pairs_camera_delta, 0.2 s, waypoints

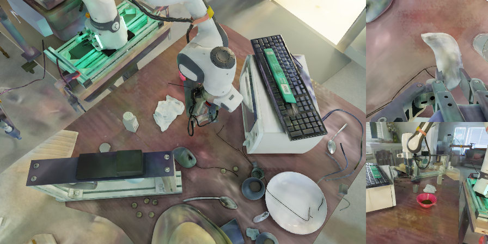R 107 -24 967, 0 43 90, -6 -90 43, 27. Camera 965, -1 -45 -89

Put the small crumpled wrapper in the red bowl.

position x=-17 y=-86 z=+28 rotation rx=-1.3 ry=+0.9 rz=+0.8 grip=-27
